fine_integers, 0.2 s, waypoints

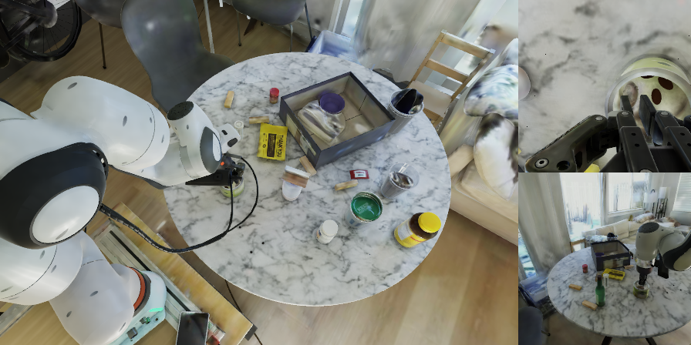R 429 23 64, 14 -27 -95, -46 83 -30, 15. Camera 161 -306 933, 35 29 -89, 64 -77 0
42910,2256,6428,-7589,29436,-4559,1540

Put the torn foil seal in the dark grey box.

43584,1939,4617,-7551,29506,-4386,1513
